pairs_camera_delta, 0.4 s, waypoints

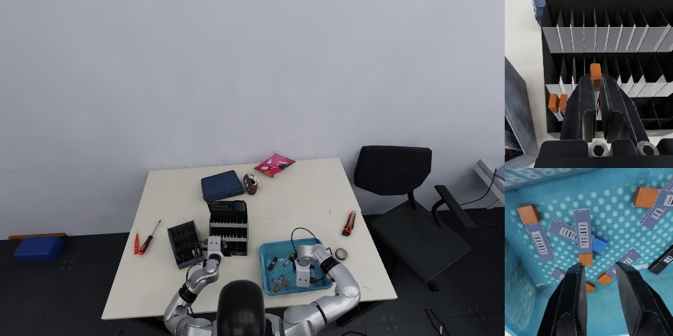R 193 416 967, 0 64 77, -100 -4 4, 27. L -141 308 1007, 5 -45 89, 100 0 -5, 5. Camera 1077, -3 -66 -75

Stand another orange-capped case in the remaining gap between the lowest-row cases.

R: position x=+10 y=+8 z=+1 rotation rx=-2.7 ry=+1.0 rz=-2.1 grip=+1 | L: position x=-3 y=-3 z=+3 rotation rx=+0.4 ry=-0.5 rz=-0.3 grip=-5
